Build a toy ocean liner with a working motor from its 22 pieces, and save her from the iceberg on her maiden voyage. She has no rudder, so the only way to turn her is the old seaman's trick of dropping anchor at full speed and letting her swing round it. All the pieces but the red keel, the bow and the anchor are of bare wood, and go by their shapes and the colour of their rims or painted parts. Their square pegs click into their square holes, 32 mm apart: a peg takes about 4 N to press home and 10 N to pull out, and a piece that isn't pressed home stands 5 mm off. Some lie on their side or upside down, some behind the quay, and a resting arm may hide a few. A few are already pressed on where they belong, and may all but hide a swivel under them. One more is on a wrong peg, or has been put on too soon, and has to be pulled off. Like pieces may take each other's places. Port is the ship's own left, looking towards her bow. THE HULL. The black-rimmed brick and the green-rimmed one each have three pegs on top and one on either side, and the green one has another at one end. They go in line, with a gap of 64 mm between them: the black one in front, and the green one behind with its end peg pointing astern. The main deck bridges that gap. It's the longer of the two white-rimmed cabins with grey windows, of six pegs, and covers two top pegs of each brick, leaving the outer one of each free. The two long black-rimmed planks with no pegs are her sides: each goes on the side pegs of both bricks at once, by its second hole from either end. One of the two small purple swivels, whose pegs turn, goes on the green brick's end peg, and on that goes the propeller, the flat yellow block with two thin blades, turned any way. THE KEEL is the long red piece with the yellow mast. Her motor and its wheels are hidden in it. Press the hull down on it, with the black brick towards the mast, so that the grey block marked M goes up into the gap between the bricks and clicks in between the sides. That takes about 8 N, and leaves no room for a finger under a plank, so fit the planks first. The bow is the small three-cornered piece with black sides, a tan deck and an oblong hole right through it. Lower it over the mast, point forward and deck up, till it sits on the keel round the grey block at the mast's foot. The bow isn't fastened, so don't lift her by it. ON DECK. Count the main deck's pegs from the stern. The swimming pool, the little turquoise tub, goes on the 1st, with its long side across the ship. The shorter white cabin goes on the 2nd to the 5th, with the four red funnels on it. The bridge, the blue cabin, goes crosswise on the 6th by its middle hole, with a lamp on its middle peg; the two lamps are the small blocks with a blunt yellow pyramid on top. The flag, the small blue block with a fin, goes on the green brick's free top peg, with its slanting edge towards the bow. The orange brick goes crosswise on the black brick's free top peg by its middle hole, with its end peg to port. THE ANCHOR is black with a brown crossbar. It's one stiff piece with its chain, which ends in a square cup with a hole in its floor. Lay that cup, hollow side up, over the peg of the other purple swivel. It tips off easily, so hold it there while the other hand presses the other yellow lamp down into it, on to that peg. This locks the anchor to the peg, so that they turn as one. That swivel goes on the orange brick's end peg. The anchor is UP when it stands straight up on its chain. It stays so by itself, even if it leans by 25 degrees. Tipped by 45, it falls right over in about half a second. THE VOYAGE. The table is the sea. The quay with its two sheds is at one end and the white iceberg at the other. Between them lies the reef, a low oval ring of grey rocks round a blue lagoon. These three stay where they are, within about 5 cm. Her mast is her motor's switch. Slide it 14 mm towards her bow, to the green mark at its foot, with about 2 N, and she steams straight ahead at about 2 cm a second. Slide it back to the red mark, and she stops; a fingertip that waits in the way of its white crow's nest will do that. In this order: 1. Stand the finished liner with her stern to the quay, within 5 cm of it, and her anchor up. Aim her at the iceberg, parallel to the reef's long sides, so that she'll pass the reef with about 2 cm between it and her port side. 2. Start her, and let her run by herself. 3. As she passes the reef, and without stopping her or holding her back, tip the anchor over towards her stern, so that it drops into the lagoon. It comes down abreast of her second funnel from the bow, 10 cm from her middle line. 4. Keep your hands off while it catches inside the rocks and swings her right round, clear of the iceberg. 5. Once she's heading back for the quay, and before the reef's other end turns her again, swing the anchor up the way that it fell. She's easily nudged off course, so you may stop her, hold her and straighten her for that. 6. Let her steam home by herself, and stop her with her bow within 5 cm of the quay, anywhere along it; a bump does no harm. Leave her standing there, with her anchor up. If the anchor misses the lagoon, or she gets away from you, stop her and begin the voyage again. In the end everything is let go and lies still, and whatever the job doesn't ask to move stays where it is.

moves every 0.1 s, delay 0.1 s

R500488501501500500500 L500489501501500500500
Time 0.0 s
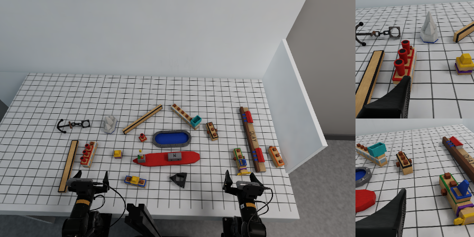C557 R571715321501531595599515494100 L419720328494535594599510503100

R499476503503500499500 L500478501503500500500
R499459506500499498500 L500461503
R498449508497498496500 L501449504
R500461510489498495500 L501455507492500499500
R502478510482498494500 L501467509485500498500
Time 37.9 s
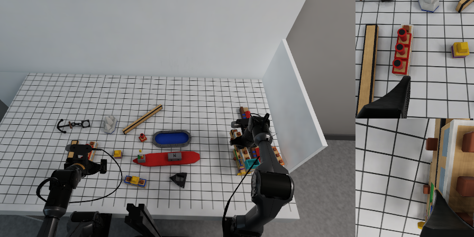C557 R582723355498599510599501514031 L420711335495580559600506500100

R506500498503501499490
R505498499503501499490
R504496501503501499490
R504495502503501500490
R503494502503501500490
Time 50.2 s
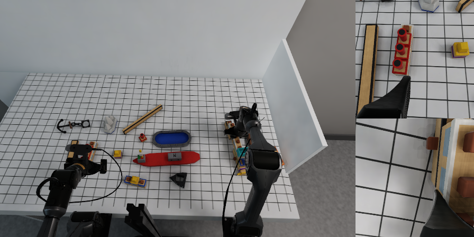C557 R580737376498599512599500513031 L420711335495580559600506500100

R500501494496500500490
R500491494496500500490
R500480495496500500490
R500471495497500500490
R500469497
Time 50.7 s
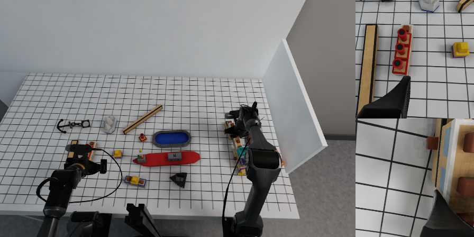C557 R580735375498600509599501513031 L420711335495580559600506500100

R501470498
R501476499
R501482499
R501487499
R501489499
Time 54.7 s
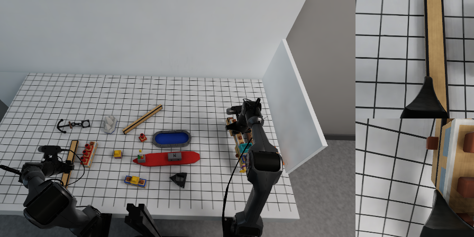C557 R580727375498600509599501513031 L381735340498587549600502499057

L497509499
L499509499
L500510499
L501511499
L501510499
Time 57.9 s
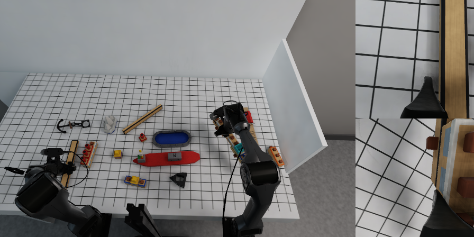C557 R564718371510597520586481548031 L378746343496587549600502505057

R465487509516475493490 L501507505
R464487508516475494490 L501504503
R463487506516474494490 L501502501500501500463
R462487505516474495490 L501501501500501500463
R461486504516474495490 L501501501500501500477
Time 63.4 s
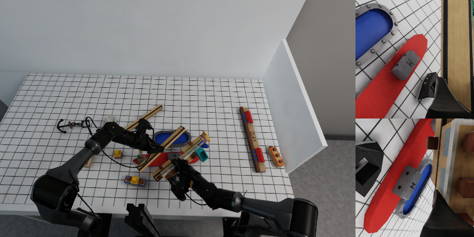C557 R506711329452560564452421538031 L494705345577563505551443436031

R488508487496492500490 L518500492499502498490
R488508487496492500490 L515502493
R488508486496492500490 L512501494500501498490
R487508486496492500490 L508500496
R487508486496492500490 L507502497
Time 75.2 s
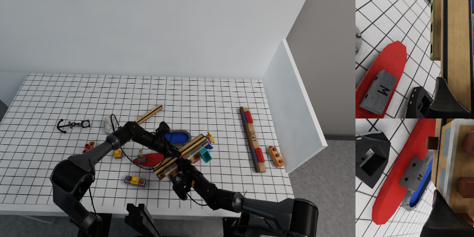C557 R509713331457561566453422542031 L510709341580559492536441428031

R484496492500492501490 L499503499
R484495492500492501490 L499503499
R484495492500492502490 L499502499
R484495493500492502490
R484495493500492502490
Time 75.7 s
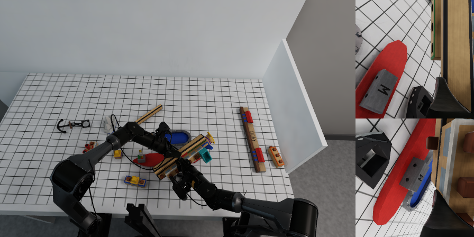C557 R509713330457561566453422542031 L510710341580559492536441428031

R484495493500492501490
R484495492500491501490 L497497502
R484494493500492502490 L495492504
R483494493500491502490 L493488506
R483494493501491501490 L492484508
R484496492501491501490 L493485509500500498490
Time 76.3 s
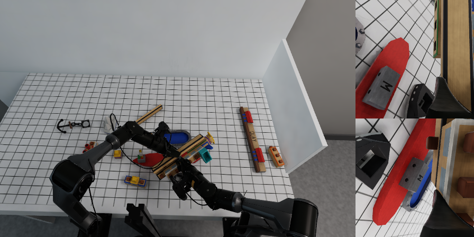C557 R509712331457561566454422542031 L509710342579561491538441429031

R485497491500491501490 L495487510501500497490
R486498491499492501490 L498489509501500497490
R486499491499492501490 L500489507502500497490
R486499491499492501490 L501488506502501496490
R486499491499492501490 L501487506502501497490
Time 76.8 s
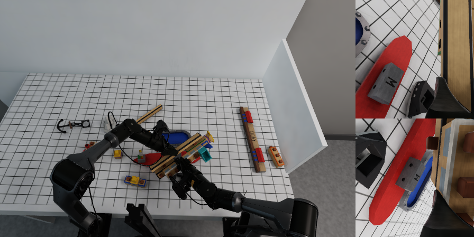C557 R508712331456560567454421541031 L507710343578561490539440430031

R486499491499492501490 L501487505503501497490
R486499491499492501490 L501487505503500496490
R486499491499492501490 L501487505503500497490
R486499491499492501490 L501487505503500497490
R486499491499492501490 L501487505502500497490
R489499492499493501490 L502487505502500497490
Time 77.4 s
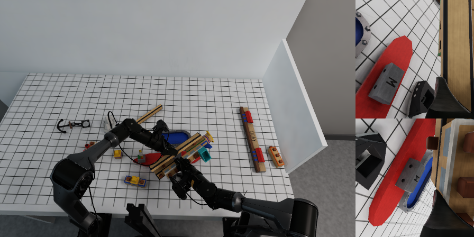C557 R507712330454561565453421540031 L507710344578561490539439430031

R492499495500496500490 L502487504503500497490
R494499496500496500490 L502487504503501497490
R494499497500497500490 L502487504503501497490
R494499497500497500490 L502487504503501497490
R494499497500497500490 L502487504503501497490
R494499497500497500490 L502487504503501497490
R495500497500497500490 L502489503502501497490
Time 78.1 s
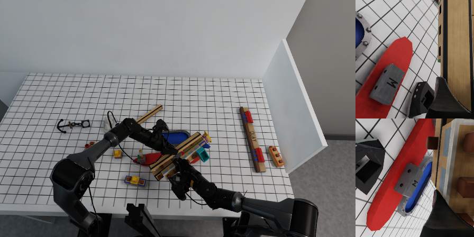C557 R506711330453560565453421540031 L507709344579561491538440430031

R496502496 L501492502502500497490
R497503496 L501494502
R497503496 L501495501
R497503496 L501496501
R497503496 L501496501
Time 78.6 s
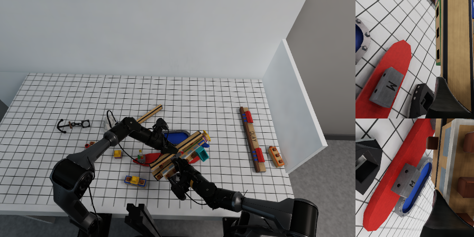C557 R506711330452560564452421538031 L507708345580560491537440429031

R498503497 L501496501
R498503497 L501496501
R498503497 L501496501
R498503497 L500496501
R498503497 L500497501
R499504497
R499504497
R499504497
R499504497
R499504498
R500504498
R500504498
R500504498
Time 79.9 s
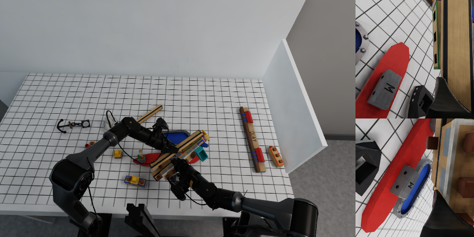C557 R505710330451560564452421537031 L508707345580559491536440429031

R500504498
R499504497 L497496502
R499504497 L494491504
R500504498 L492488505
R500504498 L492486504
R500504498 L492491500501499501490
R500504498 L493496496501498502490
R500504498 L494500494501497502490
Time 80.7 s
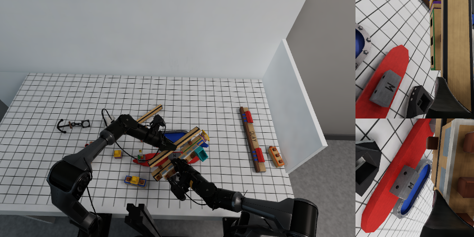C557 R505710330451560564452421537031 L505702345581558493537440429031

R500504498 L494504494501496502490
R500504498 L494506496501495502490
R500504498 L496505499501496502490
R500503499 L498503501
R501503499
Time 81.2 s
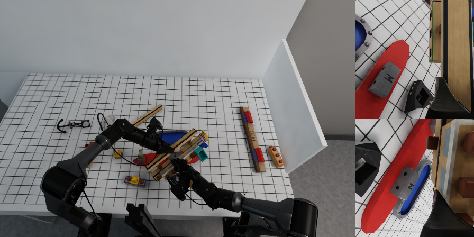C557 R505710329451560564452421537031 L503703343581559496540440431031

R501503499
R501503499
R501503499
R501503500
R501503500
R501503499
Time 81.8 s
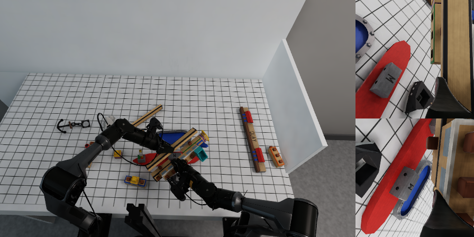C557 R505710329451560563452421537031 L503703344580559497541441431031

R501503499
R501503500
R501503500
R501503500
R501503500
R501503500 L501503499
R501503500 L502507497
R501503500 L502509496500499500490
R501503500 L503509497
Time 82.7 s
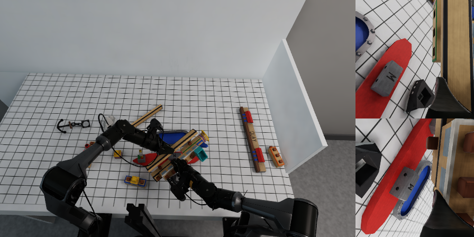C557 R505710329451560563452421537031 L503706343579561497542441431031

R501503499 L503504499
R501503499 L503500500
R501503500 L503499500
R501503500 L503501499
R501503500 L504501498
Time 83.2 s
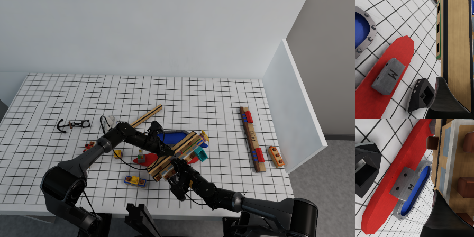C557 R505710329451560563452421537031 L503707342579561498543442431031

R501503499 L504502498
R501502499 L505502499
R501502500 L505502499
R502502500 L504503497
R502502500 L504505496499501500490
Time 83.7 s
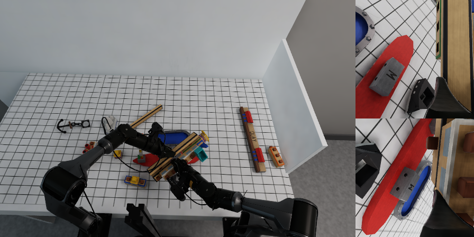C557 R505711329451560563452421538031 L504709341579561498543442431031

L504505496
L503505495498501500490
L503507494497502500490
L503507494497502500490
L503506495
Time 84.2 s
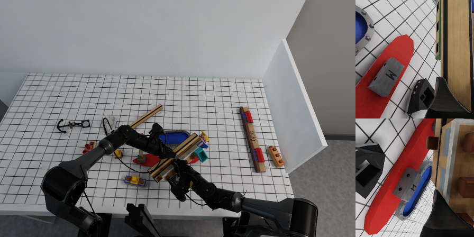C557 R505712329451561563451421538031 L505709341579561498543442431031

L502506495
L502506495
L502506495
L502506495
L502506495
L502505496
L502505496
L500504497
L499502498
L499502498
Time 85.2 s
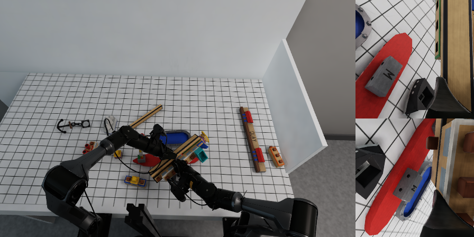C557 R505712329451561563452421538031 L506710340579561497542441432031

L499502498
L499502498
L499502498
L499502498
L499502498
L499502498
L499501498
L499501498
R496491502502499502490 L500507491498503502490
R493482504504499503490 L501513484495505503490
R490474505506499505490 L501518478493507503490
R488466507507498507490 L502523471491509504490
R486457509509498508490 L502526465489510505490
R484449510511497509490 L501530459488512506490
R484442511513497510490 L501532454487514507490
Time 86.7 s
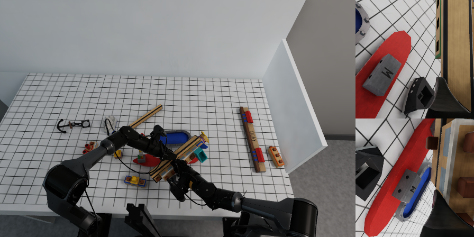C557 R504711328451561562452421539031 L506711339580560495542439433031

R482434512515497512490 L501535448484516507490
R482435512514497512490 L501534449485515507490
R483435512514497512490 L501532449486515507490
R483436512514497512490 L501530449486515506490
R483436512514497512490 L501531449486515507490
R485445511512498510490 L502526457488513506490
R487455510510498508490 L502522464491511505490
R490465508508498506490 L501516472493509504490
R493472507507499505490 L501512479495507503490
R495478506506499504490 L501509484496505503490
R494477506506499504490 L501509484496505503490
R496482505505499503490 L500507487497504503490
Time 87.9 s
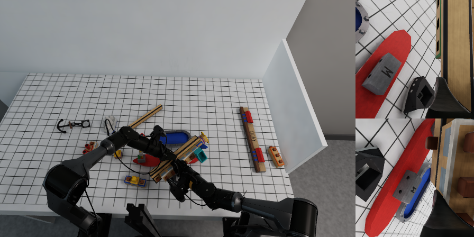C557 R504711328450561562452421539031 L506711339580560495542439433031

R497486504504500502490 L500505490498503502490
R498489504503500501490 L500503493499503502490
R499491504 L499501495500502502490
R500494503503500501490 L499500497
R500496503502500500490 L499498499501501501490
R501499502 L499497501502500501490
R502501502501500499490 L499496502
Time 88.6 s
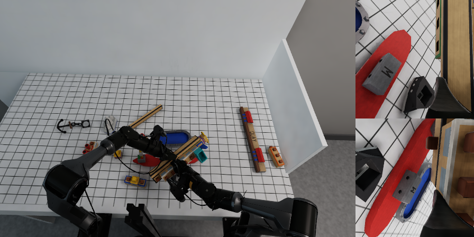C557 R504711328450560562452421539031 L506711339580560495542439433031

R502501502 L499496502
R502501502 L499497502
R502500502 L499497502
R502501501 L499496502
R502501501 L499497502
R502501502 L499497502
R502501502 L499497502
R502501501 L499497502
R502501501 L499497502
R502501502 L499497502
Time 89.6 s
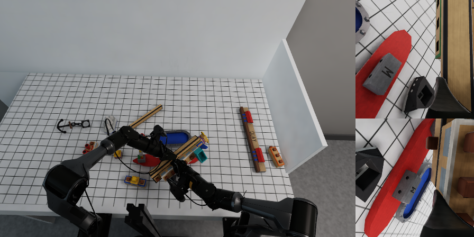C557 R504711328450560562453421539031 L506711339579561495542439433031

R502501501 L499497502
R502501501 L499497501
R502502501 L499498501
R503502501
R503502501
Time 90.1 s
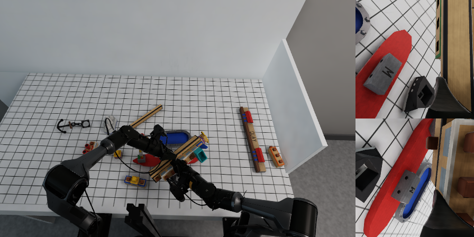C557 R504711329450560563453421539031 L505711339579561495542440432031

R503502501
R503502501
R503502501 L500499500501500499526
R503502501 L500499500501500499526
R503502501 L500499501501499499517
R502502500
R502502500
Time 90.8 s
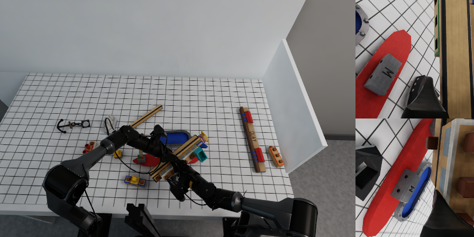C557 R504711329450560563452421538031 L505711339579561494541442430056

R502502500 L501499501498497499500
R501502499 L501499501498497499500
R501502499 L501499502498497499500
R501502499 L501499502499497499500
R501502499 L495494502499497499500
R501502499 L488490503499497499500
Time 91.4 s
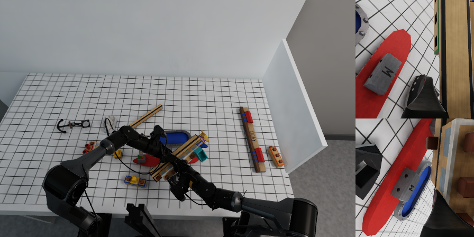C557 R505711329451560563452421538031 L505711339579561495541442430056

R501502499 L482485503498498499500
R501502499 L479484502
R501502499 L479483501
R501502499 L480482502
R501502499 L485484503
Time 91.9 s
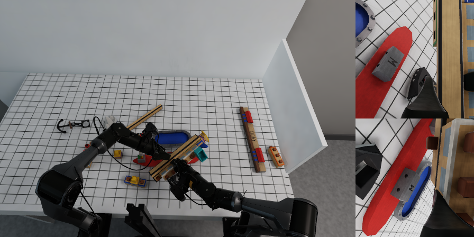C557 R505711329451560563452421538031 L496705339579561494541441431056

R501502499 L489486503
R501502499 L491494515501497502515
L492501526503496504515
L491509537505496506507
L490515542505495507500
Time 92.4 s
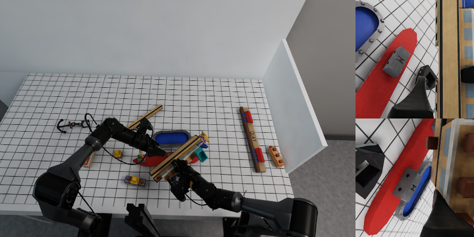C557 R505711329451560563452421538031 L492703345576564497543445429070

L489517546506495508500
L488517548507495508500
L487516549508494508500
L486516549508494508500
L491511536506495506500
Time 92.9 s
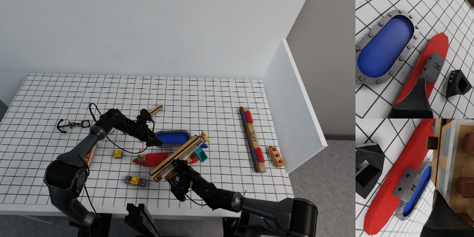C557 R505711329451560563451421538031 L487711361568573504551456426070

L490512535505495506500
L488513538506495506500
L485516544507494507500
L488512535505494505500
L488512535505495505500
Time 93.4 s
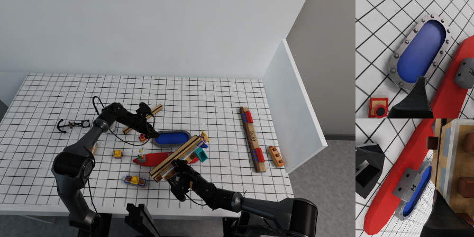C557 R505711329451560563451421538031 L482717373561579511556467424070

L486513538506495505500
L483516543507494506500
L487512534506495505500
L486512534506495505500
L484513537507495506500
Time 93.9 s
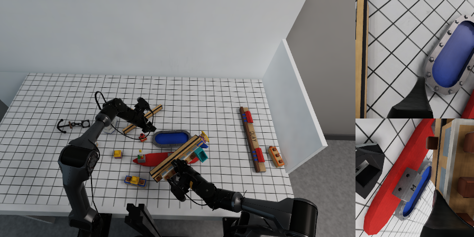C557 R505711329451560563451421538031 L476723384554583517560477423070

L481516542508495507500
L485512533506495505500
L484513532506495504500
L483514534506495505500
L482515537507495506500
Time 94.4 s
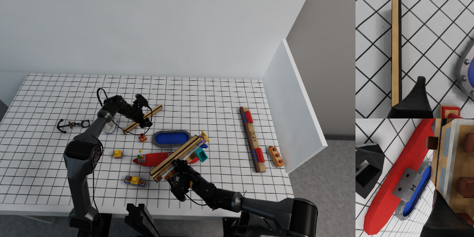C557 R505711329451560563451421538031 L470729396546586524563487424070

L485512530506496504500
L487510526506496503500
L489509523506496502500
L490508523506496502500
L491507521505497502500
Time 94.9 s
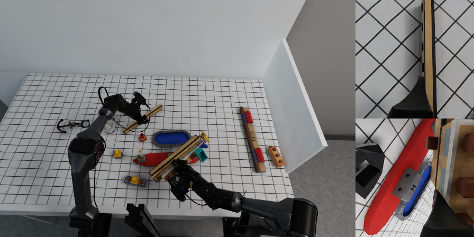C557 R505711329451560563452421538031 L464735404539587529565495424070

L493505518504497502500
L495503515504497501500
L496503514504497500500
L497504514504497500500
L496505514504497500500
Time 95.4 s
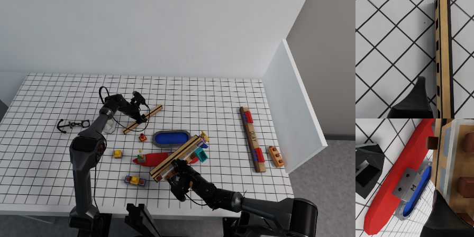C557 R505711329451560563452421538031 L462738407537588530566499425070

L496506513504497500500
L497503512504497500500
L499501511503497499500
L499500509503497499500
L500499508503497499500
